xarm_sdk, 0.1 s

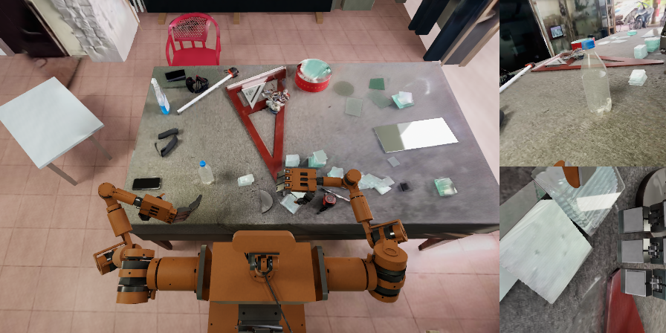R 444 -188 46, -7 -9 -99, -81 -57 11, 56, tips -133 -48 135, -156 -113 133, -134 -143 130, -110 -168 117. L 406 436 142, 93 1 -36, 13 -94 31, 121, tips -131 38 143, -217 178 106, -192 209 104, -162 233 93. Camera -110 28 1374, 49 1 -87, 0 -100 -1
right.set_servo_cartesian([444.3, -188.3, 46.0, 173.5, -1.8, -54.5])
right.set_gripper_position(420)
right.move_thumb(-133.1, -48.4, 135.2)
right.move_index(-156.2, -113.1, 132.5)
right.move_middle(-134.4, -142.6, 130.3)
right.move_ring(-110.5, -167.7, 117.4)
left.set_servo_cartesian([406.3, 436.4, 141.9, 138.8, -61.8, 45.6])
left.set_gripper_position(850)
left.move_thumb(-131.4, 37.7, 143.2)
left.move_index(-217.0, 178.3, 106.0)
left.move_middle(-191.9, 209.2, 104.5)
left.move_ring(-161.6, 233.0, 93.2)

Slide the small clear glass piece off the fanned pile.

right.set_servo_cartesian([442.8, -188.4, 42.4, 173.4, -1.8, -54.0])
right.set_gripper_position(415)
right.move_thumb(-133.2, -48.3, 135.2)
right.move_index(-156.9, -113.7, 132.4)
right.move_middle(-135.0, -143.0, 130.2)
right.move_ring(-110.5, -167.7, 117.3)
left.set_servo_cartesian([406.3, 436.3, 142.1, 138.7, -61.8, 45.7])
left.move_index(-216.8, 178.2, 106.2)
left.move_middle(-191.7, 209.0, 104.7)
left.move_ring(-161.6, 232.9, 93.3)
